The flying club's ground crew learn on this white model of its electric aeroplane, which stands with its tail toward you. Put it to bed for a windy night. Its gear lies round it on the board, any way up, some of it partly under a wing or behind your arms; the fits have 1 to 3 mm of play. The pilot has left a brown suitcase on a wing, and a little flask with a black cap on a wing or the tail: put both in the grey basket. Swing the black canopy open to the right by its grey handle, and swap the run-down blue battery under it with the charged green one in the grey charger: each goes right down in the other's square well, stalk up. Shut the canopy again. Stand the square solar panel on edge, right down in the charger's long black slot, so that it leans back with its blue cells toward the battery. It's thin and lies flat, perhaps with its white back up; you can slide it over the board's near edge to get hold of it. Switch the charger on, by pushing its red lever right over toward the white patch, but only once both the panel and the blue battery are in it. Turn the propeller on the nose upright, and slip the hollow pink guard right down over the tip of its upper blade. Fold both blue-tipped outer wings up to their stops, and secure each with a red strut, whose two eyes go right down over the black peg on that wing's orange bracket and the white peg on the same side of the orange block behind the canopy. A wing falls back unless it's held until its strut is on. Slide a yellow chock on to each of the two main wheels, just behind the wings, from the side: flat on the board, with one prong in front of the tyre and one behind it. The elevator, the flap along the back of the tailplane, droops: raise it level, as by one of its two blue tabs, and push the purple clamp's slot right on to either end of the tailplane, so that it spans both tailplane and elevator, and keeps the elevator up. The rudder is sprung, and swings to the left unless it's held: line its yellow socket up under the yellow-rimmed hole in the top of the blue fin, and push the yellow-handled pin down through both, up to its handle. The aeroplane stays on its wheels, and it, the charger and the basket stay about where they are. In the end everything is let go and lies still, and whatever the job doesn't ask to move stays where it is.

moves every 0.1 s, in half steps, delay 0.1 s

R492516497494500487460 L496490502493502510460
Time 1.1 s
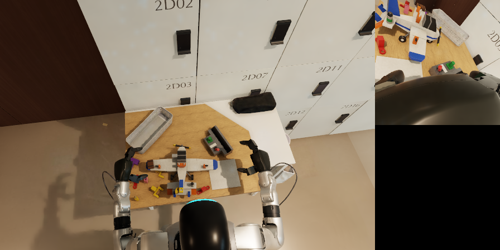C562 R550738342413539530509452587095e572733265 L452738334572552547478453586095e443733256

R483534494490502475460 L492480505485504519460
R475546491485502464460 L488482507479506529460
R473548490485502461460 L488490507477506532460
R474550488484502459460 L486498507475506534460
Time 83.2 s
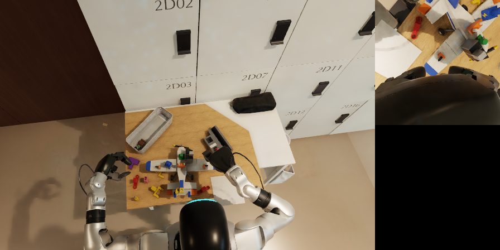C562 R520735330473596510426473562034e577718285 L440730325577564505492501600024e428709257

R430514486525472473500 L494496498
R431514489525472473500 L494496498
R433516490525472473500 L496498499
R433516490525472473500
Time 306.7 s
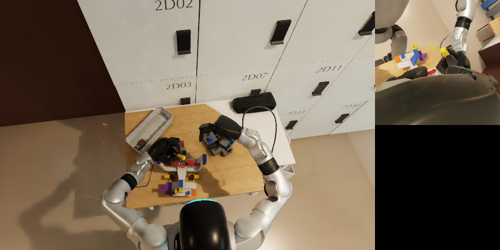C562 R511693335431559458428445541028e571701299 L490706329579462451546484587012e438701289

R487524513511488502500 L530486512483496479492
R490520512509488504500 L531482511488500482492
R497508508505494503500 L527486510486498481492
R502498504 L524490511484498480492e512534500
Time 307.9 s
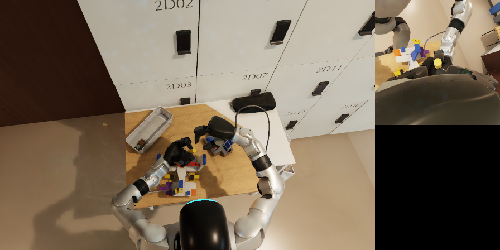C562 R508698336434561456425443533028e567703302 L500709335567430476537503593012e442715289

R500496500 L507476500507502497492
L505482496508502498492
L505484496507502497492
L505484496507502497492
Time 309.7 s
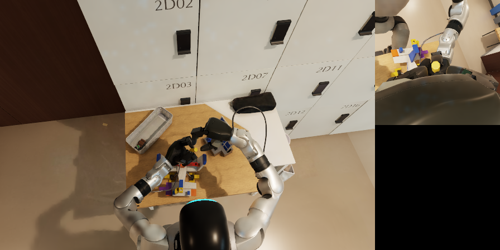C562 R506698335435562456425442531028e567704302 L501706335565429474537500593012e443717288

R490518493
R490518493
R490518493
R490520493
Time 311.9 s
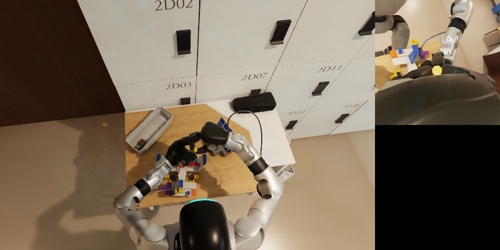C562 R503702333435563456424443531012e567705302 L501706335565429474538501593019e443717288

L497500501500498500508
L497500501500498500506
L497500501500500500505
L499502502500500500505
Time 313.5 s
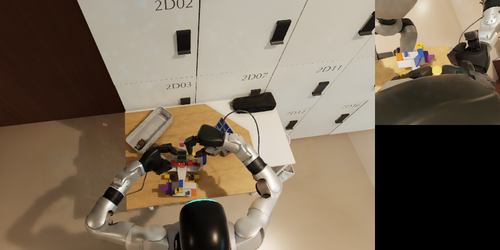C562 R501704329445567451417450525012e566705303 L483702323587458472540523589047e429700273

R495510490500492493492 L477510451489512543505e493462460
R498504496 L478538457491510539505e495480468
L479556463493508536500
L484552473497506527500
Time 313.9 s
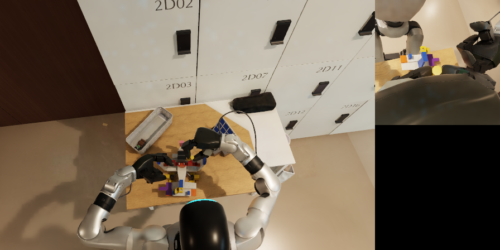C562 R500706327450569448414453521012e565704303 L480706315592478468538538584047e427693266

L487560480497504519500
L488572485495502516500
L488584485496502517500
L491560492498502511500
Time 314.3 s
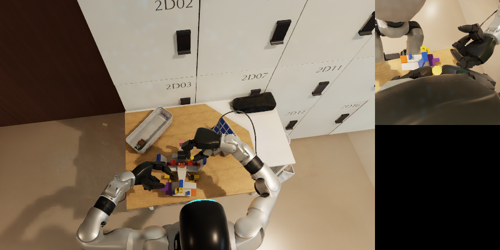C562 R500706327450569447414454521012e565704303 L478717310593488465536545582048e427693264

L489560491500500512500
L488570490496500514500
L485584486496500517500
L488558492497500512500
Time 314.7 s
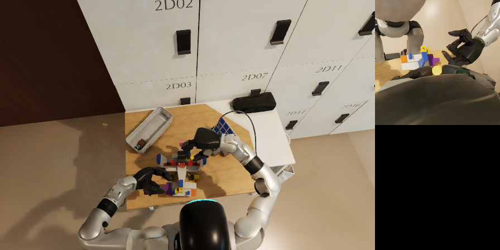C562 R500706327451569448414454521012e565704303 L477728308593495463535548581048e427697265

L499550490497498508500
L512546489497498505500
L516546486
L516536486
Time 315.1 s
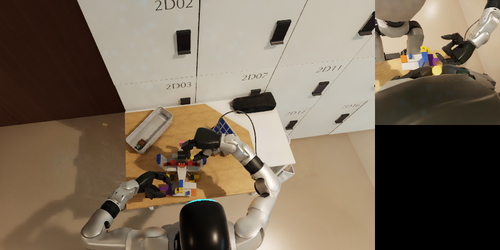C562 R500706327451569448414454520012e565704303 L478736307593498463532550580048e427701265

L516528486
L518522488
L515518488
L511512486
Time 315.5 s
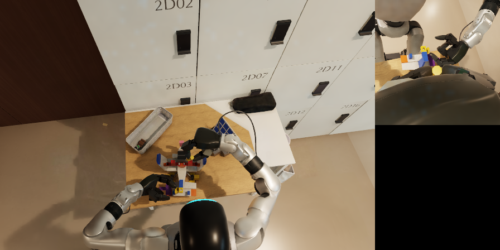C562 R500706327451569448414454520012e565704303 L481740305593499464532550581048e427704265

L510508485
L511506483
L511506483
L507504485
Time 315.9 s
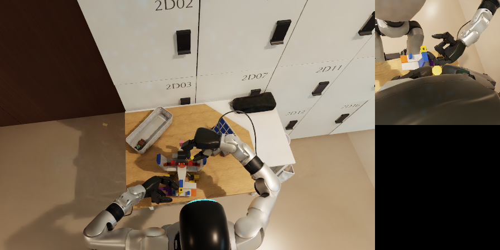C562 R500706327451569448414454520012e565704303 L483741303593499464532549581048e427705265

L503504488
L501504491
L501504491
L501506491
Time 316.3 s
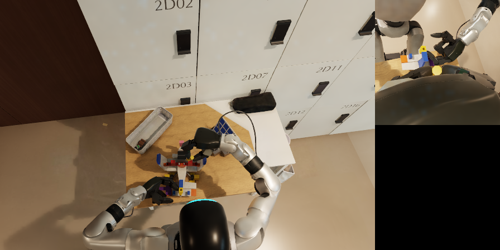C562 R500706327451569448414454520012e565704303 L484741303593500464531549581048e427704265

L501504491
L500504493
hold
hold
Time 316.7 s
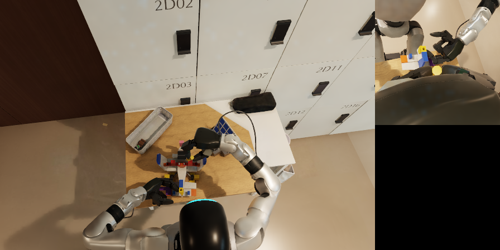C562 R500706327451569448414454520012e565704303 L484741302593499464532550580048e427704264

hold
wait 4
R494510484498490489492
R486522470497482479492
R480530458495474471492
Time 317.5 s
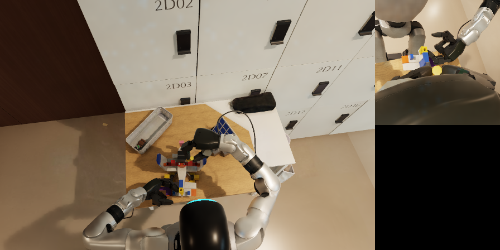C562 R499707325455571446411457518012e564704304 L484741301593499464532551580048e427704264

R478534453496470469492
R478536453496470466492
R479538451496470466492
R479538451496472466492
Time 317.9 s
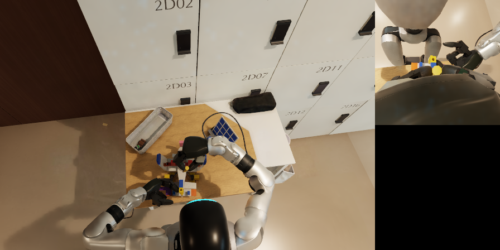C562 R495712317479576438403474502012e559703307 L484741301593499464532551580048e427704264

R480536454495472468492
R488526471497482479492
R492524476498484482492
R493522478498486482492
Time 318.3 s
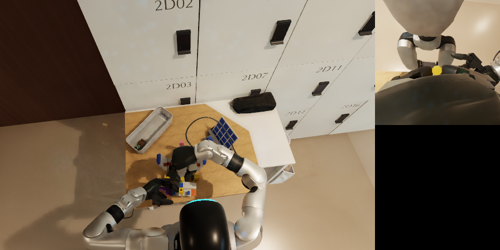C562 R492717310501576435401490486012e553702309 L484741301593499464532551580048e427704264

R489522476498486482492
R492518483498490484492
R497518491499496490492
R498518496
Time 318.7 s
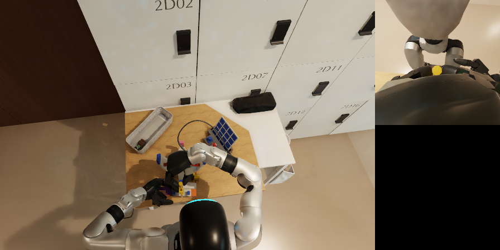C562 R490720306513575435402499478012e549702310 L484741301593499464532551580048e427704264

R500518500499500497492
R498520499
R498520499
R499518497498498499492
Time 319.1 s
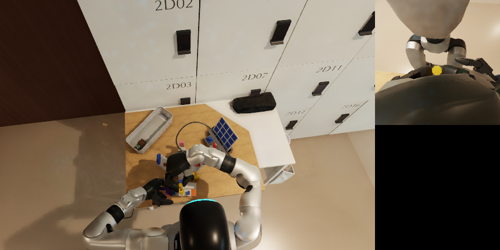C562 R490723306515575436403501478012e549702310 L484741301593499464532551580048e427704264

R499512497
R498506499
R500504500
R500504500
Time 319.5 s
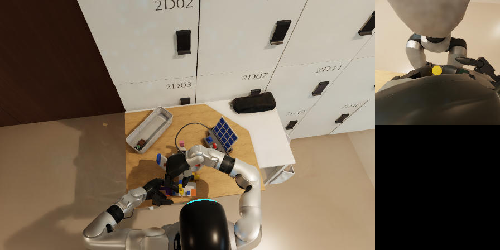C562 R490724306516575436403501477012e548703310 L484741301593499464532551580048e427704264

hold
hold
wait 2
R501502498499500502492 L497500501
R503504499498498503492 L494500501
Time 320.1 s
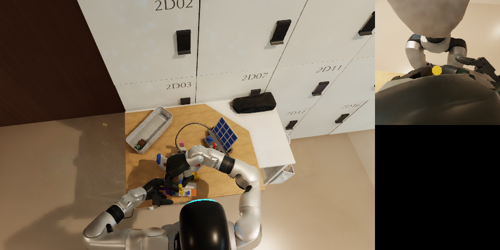C562 R490725306516574435403501477012e548704310 L484741301593499464532551580048e427704264

R502508501 L494500501
R501510503
R499512502
R500516500
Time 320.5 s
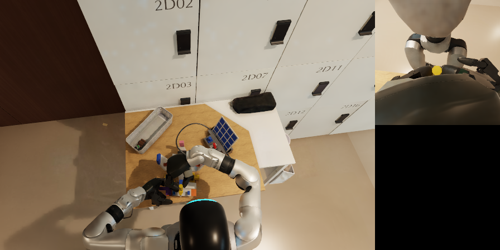C562 R490726306516574435403500476012e548705310 L483741302593499464531551580048e427704264

R500510500
R498510499
R498514499
R500512500
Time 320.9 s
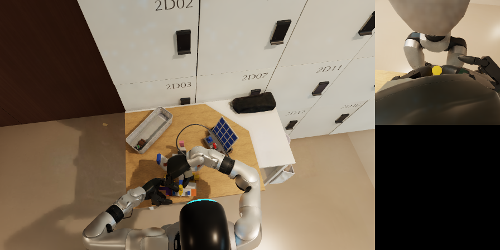C562 R490728306515574435403499476012e548706309 L483741302593499464532551580048e427704264

R501514498
R501514498
R499512497
R499512497
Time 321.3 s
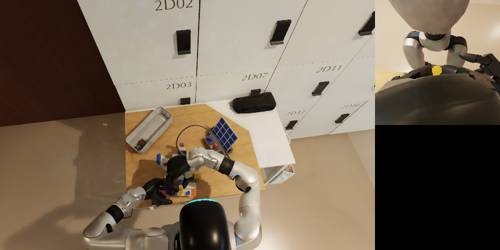C562 R490730306515574435403499476012e548707309 L483741302593499464532551580048e427704264

R501514498
R501512498
R501512498
R499514497
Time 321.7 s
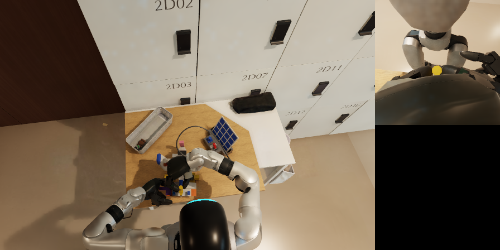C562 R490732306515574435403499476012e548708309 L483741302593499464532551580048e427704264

R499512497
R499508497
R501504498
R501504498
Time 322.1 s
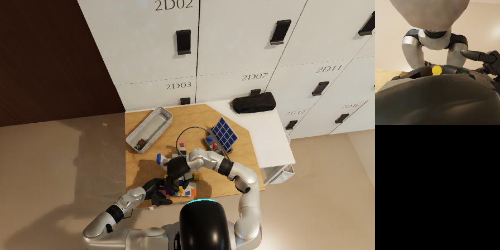C562 R490733306515574435403499476012e548709309 L483741302593499464532551580048e427704264

R501504498
R501504498
R501504498
R500500500
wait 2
R500498500
R502496501
R502498501
R500498500500500500521
R502498501500500500521
R502498501500500500516
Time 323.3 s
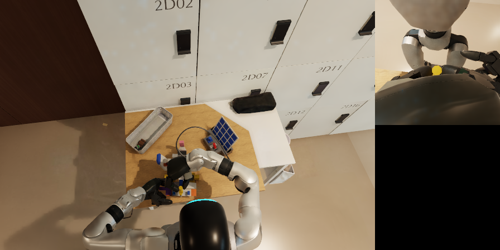C562 R490733306516574435403499476014e548709309 L483741302593499464532551580048e427704264

R499496502502500501511
R499494502502500501508
R499496502502500501506
R500496500502500501506
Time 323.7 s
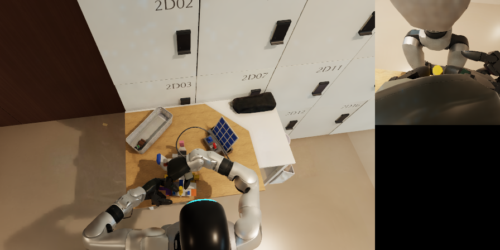C562 R490734306516574435403500476021e548709309 L483741302593499464532551580048e427704264

R500496500502500501505
R500496500502500501505
R496476509500500500505 L483488504
R496454517500502500505 L467474510
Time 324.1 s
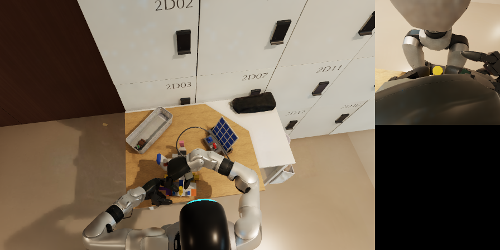C562 R490733306516575435403500476022e548708309 L483741302593499464532551580048e427703264

R518454524496516502505 L448464521506498506500
R539468525495528504505 L443456530512494508500
R557486525493540503505 L436466537521490519500
R560496518493540503500 L433476540528488523500
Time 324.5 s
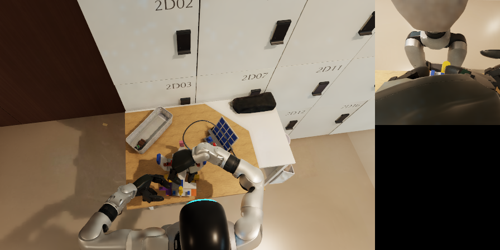C562 R495726311508575434401499487022e553705308 L474736305594506466527549583048e427698262

R563500517495544504500 L434482543532488528500
R561500516494544506500 L431484544534488532500
R561500516494544506500 L429486542536486533500
R562500519494542506500 L428486544536486533500
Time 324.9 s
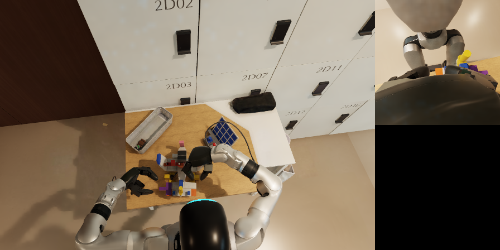C562 R507727315489573432401498515022e567704302 L463734311593526475514538591048e427693261

R563500520497542505500 L428484544536486533500
R563500520497544505500 L427486543533486533500
R563500520497544505500 L427484543535484535500
R562500521494544506500 L427484543535484535500
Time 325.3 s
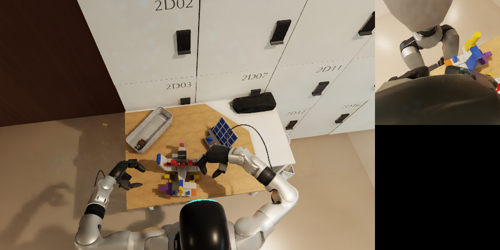C562 R518727319470571437409497540022e577702293 L451732318588547489501521598048e427691260

R564502523494544506500 L432484539533486531500
R566502524497546505500 L438486536529488529500
R567502525497546505500 L460488524520494518500
R567502525497546505500 L480492513511496509500
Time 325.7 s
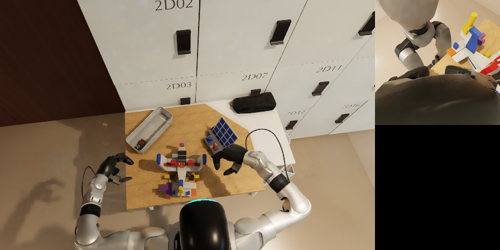C562 R530727323452569446423496563022e583698285 L441731324578562504492504600048e427691260

R567502525495546504500 L493492507
R571502527495548504500 L497492505
R572502525495548504500 L497494505
R574504526495548504500 L495494504
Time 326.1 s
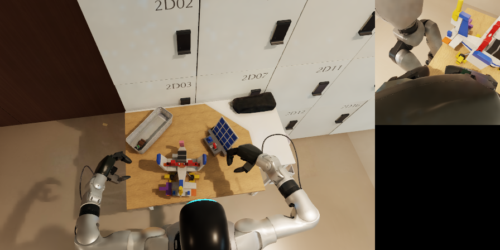C562 R541728327438566459442497581022e586694278 L439731324577564506491501600048e427691260

R574504526496548502500 L495494504
R572504525496548502500 L498496503
R553504518497534501500
R548506514497530501500
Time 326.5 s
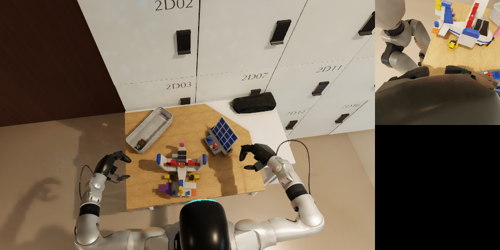C562 R552728331428564475465497594022e586690274 L439730325577564507491500600048e427691260

R546508513497528501500
R550508511496530499500
R544508509496524499500
R539508506496522499500
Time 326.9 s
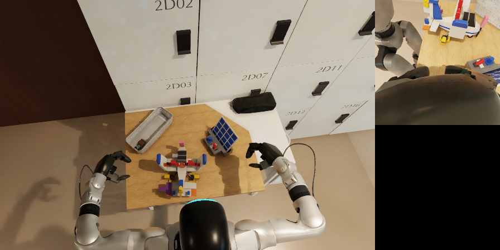C562 R558728333424563485478497598022e586689273 L439730325577564507490500600048e427691260

R534508506497518498500
R531508504497516498500
R531508504497516498500
R532508502495516497500
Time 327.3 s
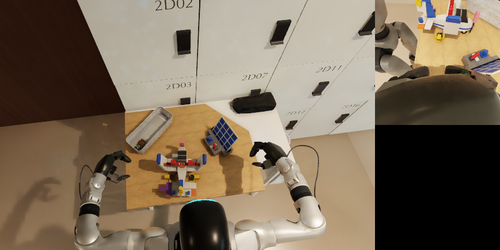C562 R561728335422562491486497599022e586689273 L439730325577564507490500600048e427691260

R532508502495516497500
R528508501495512497500
R522508500497510498500
R518508498497506498500
